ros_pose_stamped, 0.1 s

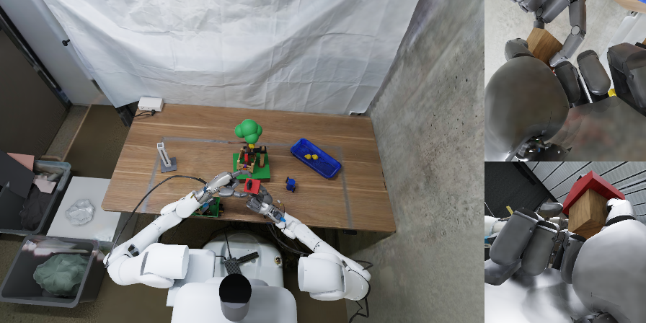R 372 -24 273, 2 27 96, -27 -93 26, 38, tips -32 -143 236, -30 -191 237, -7 -141 131, 15 -145 126, 32 -145 125. L 373 5 266, -8 -98 -20, 93 -15 33, 66, tips -55 124 240, -55 201 239, -17 134 146, 1 139 144, 16 149 121. Camera -128 5 1299, 51 3 -86, 8 -100 2
right_pose: {position: {x: 0.3719, y: -0.0241, z: 0.2729}, orientation: {x: -0.009, y: 0.135, z: 0.981, w: 0.136}}
right_gripper: {position: 0.0377}
right_thumb: {thumb_x: -0.0321, thumb_y: -0.1428, thumb_z: 0.2356}
right_index: {index_x: -0.0296, index_y: -0.1914, index_z: 0.2372}
right_middle: {middle_x: -0.0069, middle_y: -0.1411, middle_z: 0.1313}
right_ring: {ring_x: 0.0152, ring_y: -0.1450, ring_z: 0.1262}
right_little: {little_x: 0.0316, little_y: -0.1446, little_z: 0.1248}
left_pose: {position: {x: 0.3734, y: 0.0049, z: 0.2658}, orientation: {x: 0.652, y: 0.419, z: -0.386, w: 0.500}}
left_gripper: {position: 0.0659}
left_thumb: {thumb_x: -0.0551, thumb_y: 0.1241, thumb_z: 0.2397}
left_index: {index_x: -0.0551, index_y: 0.2014, index_z: 0.2394}
left_middle: {middle_x: -0.0175, middle_y: 0.1344, middle_z: 0.1459}
left_ring: {ring_x: 0.0013, ring_y: 0.1387, ring_z: 0.1435}
left_little: {little_x: 0.0163, little_y: 0.1492, little_z: 0.1211}

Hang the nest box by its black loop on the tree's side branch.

right_pose: {position: {x: 0.3721, y: -0.0241, z: 0.2728}, orientation: {x: -0.009, y: 0.135, z: 0.982, w: 0.136}}
right_gripper: {position: 0.0000}
right_thumb: {thumb_x: -0.0322, thumb_y: -0.1425, thumb_z: 0.2356}
right_index: {index_x: -0.0294, index_y: -0.1910, index_z: 0.2371}
right_middle: {middle_x: -0.0068, middle_y: -0.1410, middle_z: 0.1314}
right_little: {little_x: 0.0316, little_y: -0.1445, little_z: 0.1249}
left_pose: {position: {x: 0.3724, y: -0.0032, z: 0.2647}, orientation: {x: 0.652, y: 0.418, z: -0.387, w: 0.500}}
left_gripper: {position: 0.0656}
left_ring: {ring_x: 0.0013, ring_y: 0.1387, ring_z: 0.1436}
